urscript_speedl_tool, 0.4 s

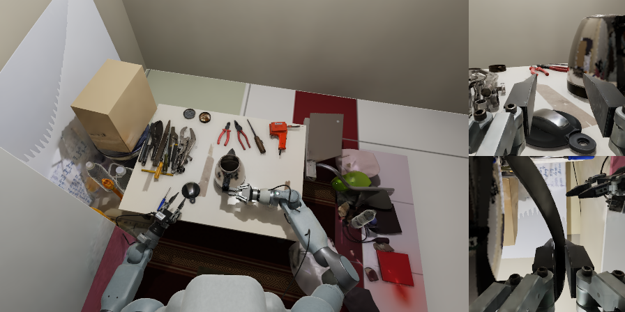R -33 1161 442, -99 0 14, -14 0 -99, 9. L -229 1183 421, 55 -17 82, 83 -1 -56, 41. Camera 1269, 1 88 47, 100 -1 0

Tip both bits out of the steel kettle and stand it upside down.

speedl(in_tool([-0.088, 0.004, -0.004, 0.10, -0.01, 0.24]), a=5) # right
rq_move(255) # right
speedl(in_tool([0.002, -0.006, -0.014, 0.02, -0.16, 0.02]), a=5) # left
rq_move(154) # left
